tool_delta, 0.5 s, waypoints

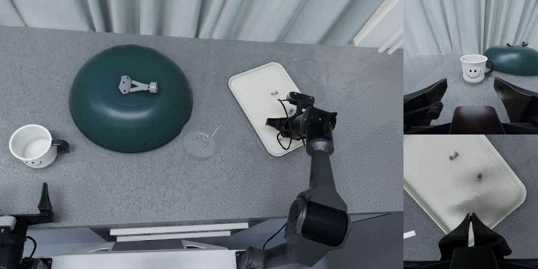R 392 807 390, 8 95 31, 98 -1 -22, 4. L -304 778 176, -8 12 99, 100 2 7, 100. Camera 847, 15 90 40, 99 -16 0

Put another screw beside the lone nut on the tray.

R501502513499503501514 L500500500
